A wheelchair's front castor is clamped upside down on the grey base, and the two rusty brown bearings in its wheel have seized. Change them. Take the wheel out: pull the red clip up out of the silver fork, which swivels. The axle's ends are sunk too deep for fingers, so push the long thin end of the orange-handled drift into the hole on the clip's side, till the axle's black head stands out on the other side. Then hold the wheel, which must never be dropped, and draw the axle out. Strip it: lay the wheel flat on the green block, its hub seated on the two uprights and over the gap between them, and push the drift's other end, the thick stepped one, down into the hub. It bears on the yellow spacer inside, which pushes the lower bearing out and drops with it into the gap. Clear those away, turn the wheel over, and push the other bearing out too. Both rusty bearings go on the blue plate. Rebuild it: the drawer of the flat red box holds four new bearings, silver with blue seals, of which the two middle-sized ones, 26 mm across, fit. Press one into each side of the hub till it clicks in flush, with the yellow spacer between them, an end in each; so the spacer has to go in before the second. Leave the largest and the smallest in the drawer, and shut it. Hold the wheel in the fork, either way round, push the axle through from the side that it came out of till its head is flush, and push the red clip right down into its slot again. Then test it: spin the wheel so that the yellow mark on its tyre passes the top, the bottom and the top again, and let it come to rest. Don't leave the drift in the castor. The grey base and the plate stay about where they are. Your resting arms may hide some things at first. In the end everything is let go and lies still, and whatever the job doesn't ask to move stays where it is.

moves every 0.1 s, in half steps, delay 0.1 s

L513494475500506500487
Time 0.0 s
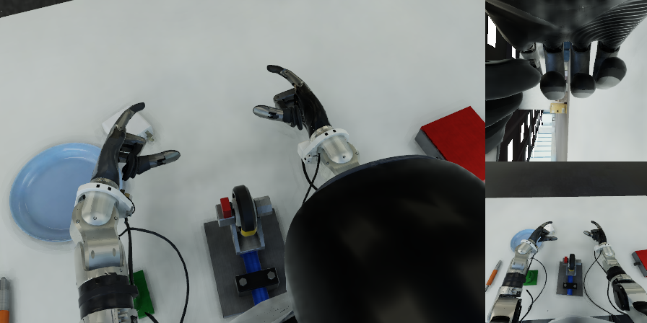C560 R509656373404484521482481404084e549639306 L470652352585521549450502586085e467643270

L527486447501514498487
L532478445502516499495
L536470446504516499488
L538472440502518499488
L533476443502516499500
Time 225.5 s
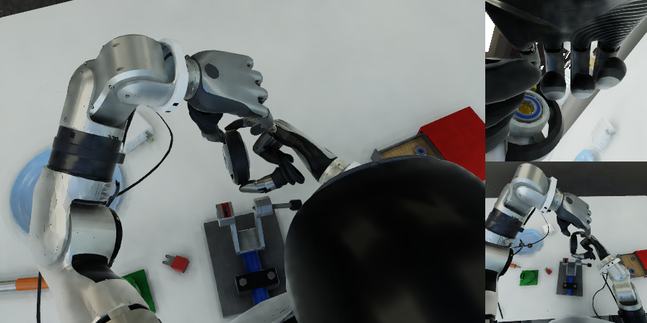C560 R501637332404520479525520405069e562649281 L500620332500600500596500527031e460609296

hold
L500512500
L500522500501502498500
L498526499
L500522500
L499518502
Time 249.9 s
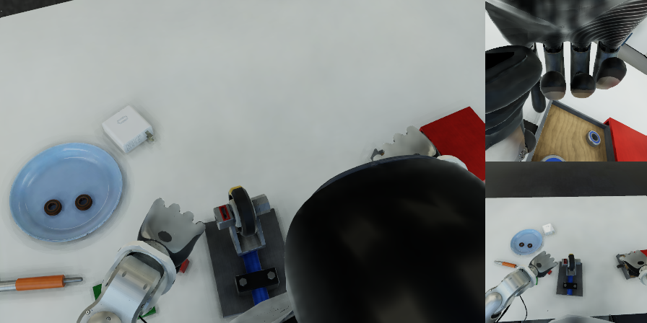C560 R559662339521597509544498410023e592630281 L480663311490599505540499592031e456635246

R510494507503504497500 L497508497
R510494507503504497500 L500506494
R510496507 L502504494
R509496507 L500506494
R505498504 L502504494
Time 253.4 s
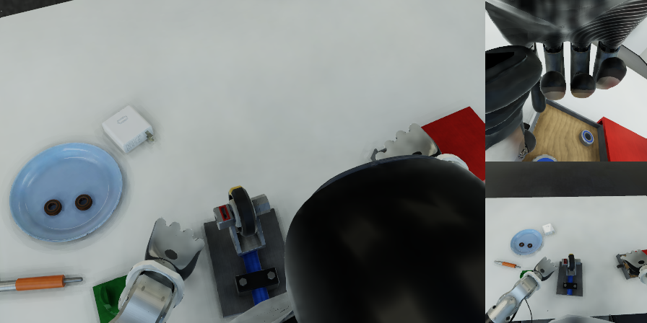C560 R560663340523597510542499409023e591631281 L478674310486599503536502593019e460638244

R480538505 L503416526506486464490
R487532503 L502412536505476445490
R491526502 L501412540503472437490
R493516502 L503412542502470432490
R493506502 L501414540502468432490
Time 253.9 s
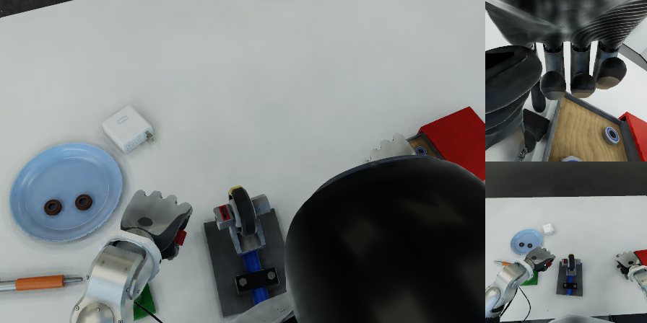C560 R557671341524597509542498409023e588635282 L479657316517598504522492597019e458638249

R494500500502500501481 L502422538502468432490
R492496500501500502481 L500430535502468432490
R492496500501498502488 L516436540502468432490
R494496500501498502489 L527440545501468432490
R494496500501498502489 L545460525500468434490
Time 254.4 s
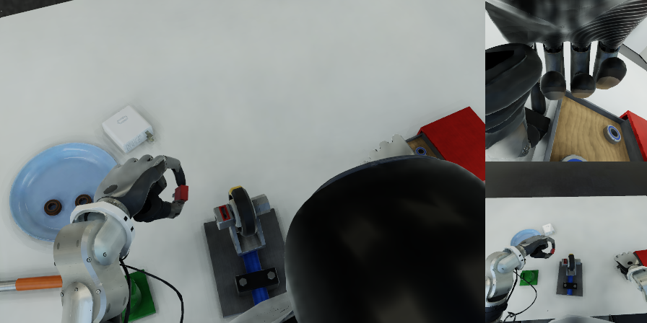C560 R557671341524597510542499409014e587636282 L482641325562577514492488599019e463642255

R494496500 L554482501499470435490
R494496500 L554496470501470438490
R494498500 L548494453503470438490
R496498501 L531500463504480462490e583510442
R498498501 L519504485506492485490e550502468
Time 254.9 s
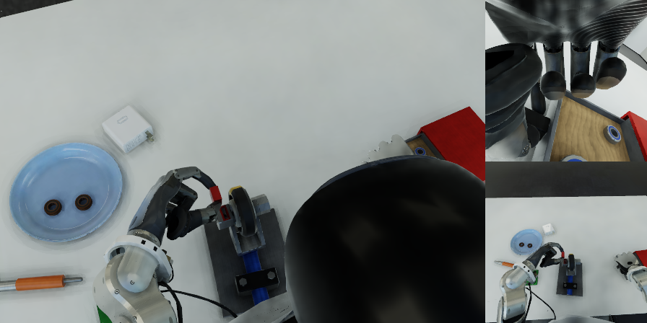C560 R557671341524597510542499409014e587636282 L492640321587539530466503594019e480649251

L509502498508500502490
L503502503
L503496503
L503496503
L503496503
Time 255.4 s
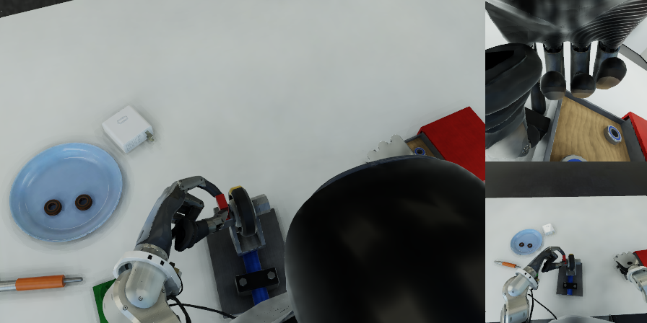C560 R557671341523597510542499409014e587636282 L494641319588536532465502594019e485649247

L503496503
L504496501
L504498501
hold
hold
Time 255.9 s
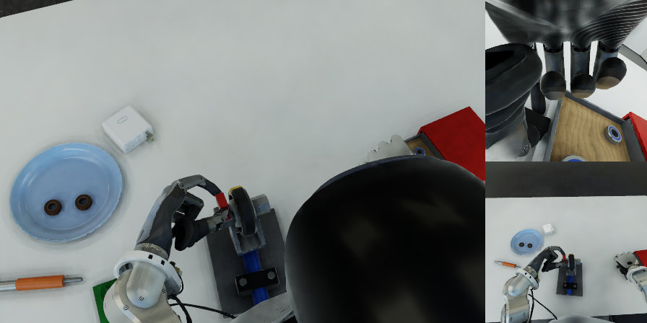C560 R557671341523597510542499409014e587636282 L494641319587536533464501593019e485649247

hold
hold
R520500510
R540502520
R558502529
R562502530
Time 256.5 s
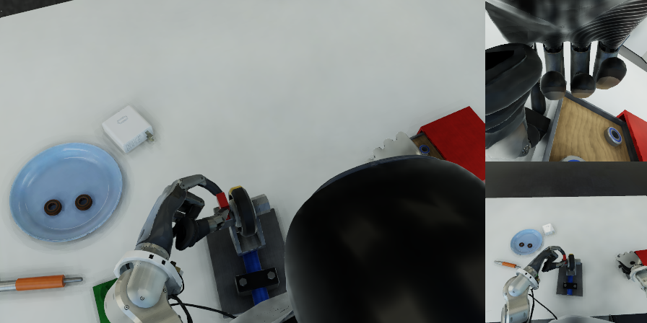C560 R560671343523597511544500410014e589634282 L494641320587535533464501593019e485649247

R542502520
R539502517
R541500518
R545500519
R534500514
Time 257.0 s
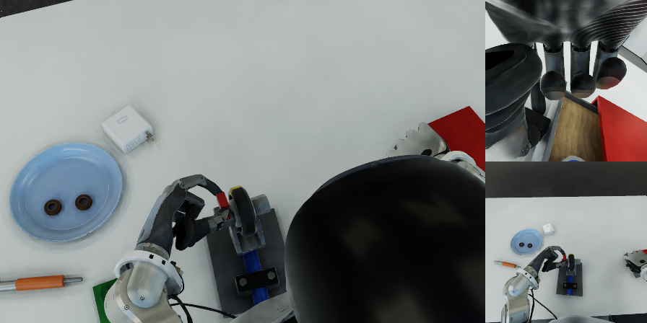C560 R568671347523597511544500410014e592630283 L494641320587535533464501593019e485649247

R528500512
R528500512
R528500512
R526500511
R521500508
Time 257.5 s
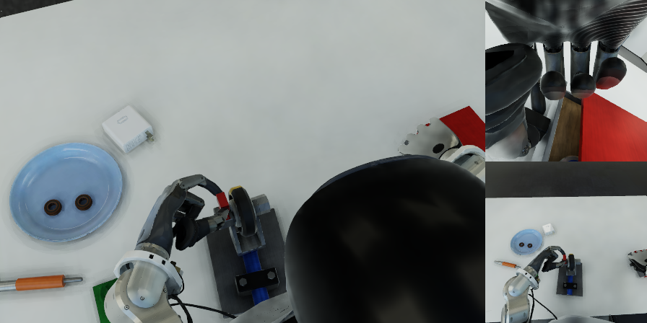C560 R573671349523597511544500410014e593629284 L494641320587535533464501593019e485649247

R521500508
R523500508
R523500508
R519500505
R513500504
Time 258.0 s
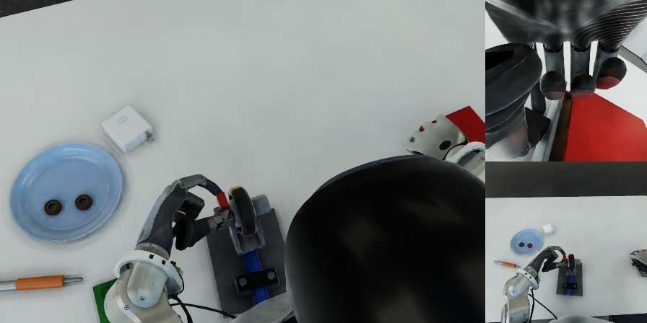C560 R575671350523597511544500410014e593628285 L494641320587535533464501593019e485649247

R512500503
R512500503
R512500503
R510500501
R508500500
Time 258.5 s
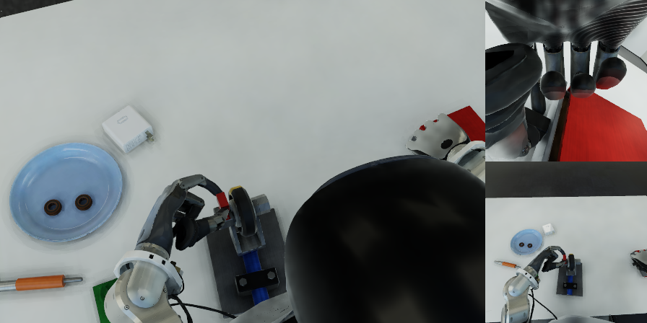C560 R576671351523597511544500410014e593628285 L494641320587535533464501593019e485649247

R506500500
R506500500
R506500500
R506500500
hold
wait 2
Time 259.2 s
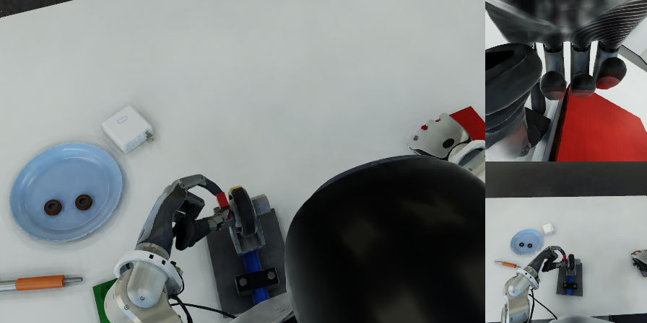C560 R576671351523597511543500410014e593628286 L494641320587535533464501593019e485649247

R506502502
R509504505
R507504504
R502504501
R496504499
R496504499
